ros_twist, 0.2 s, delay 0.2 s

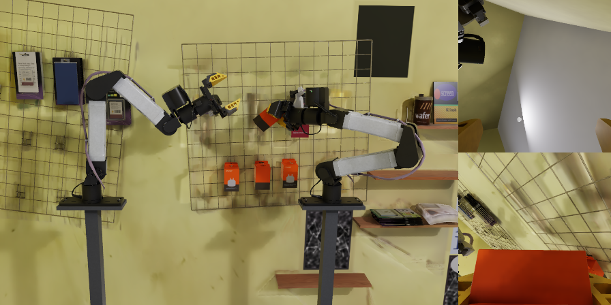R 154 -217 476, 69 72 -6, 57 -59 -57, 55. L 70 -57 571, 7 -87 49, 30 49 82, 86. Camera -1370 -4 667, 98 -4 -21, -3 -100 1

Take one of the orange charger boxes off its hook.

right_twist: {linear: {x: 0.003, y: 0.026, z: 0.103}, angular: {x: 0.38, y: -0.36, z: 0.40}}
right_gripper: {position: 0.044}
left_twist: {linear: {x: 0.008, y: 0.002, z: -0.015}, angular: {x: 0.04, y: -0.01, z: 0.01}}
left_gripper: {position: 0.087}
